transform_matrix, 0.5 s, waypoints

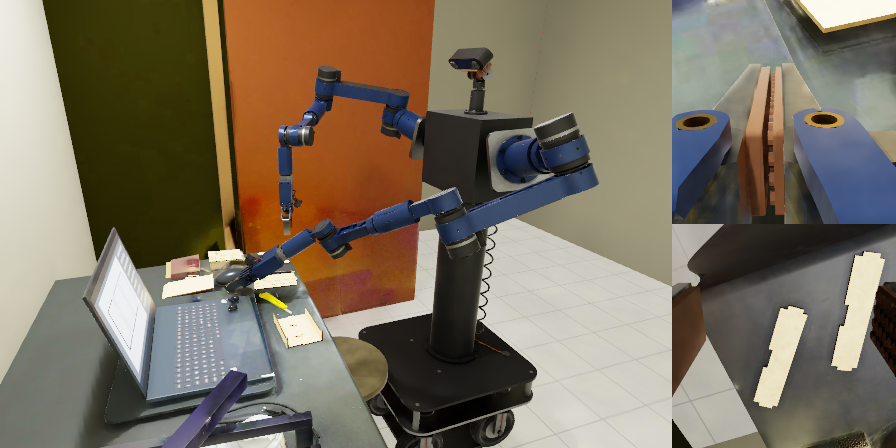R 503 -245 103, 0 1 -100, 34 94 1, 59. L 733 -17 34, 78 -27 -56, -33 -94 0, 1. Camera 824 1152 641, -32 -88 -34, -94 34 0
right matrix: -0.940 0.341 0.003 0.503 0.341 0.940 0.009 -0.245 0.001 0.009 -1.000 0.103; gripper: 0.059
left matrix: 0.525 -0.330 0.784 0.733 -0.187 -0.944 -0.272 -0.017 0.830 -0.004 -0.558 0.034; gripper: 0.001

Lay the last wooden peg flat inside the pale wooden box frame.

right matrix: -0.938 0.346 0.003 0.504 0.346 0.938 0.005 -0.245 -0.001 0.006 -1.000 0.103; gripper: 0.060
left matrix: 0.501 -0.432 0.750 0.716 -0.244 -0.902 -0.356 -0.008 0.830 -0.005 -0.558 0.034; gripper: 0.002
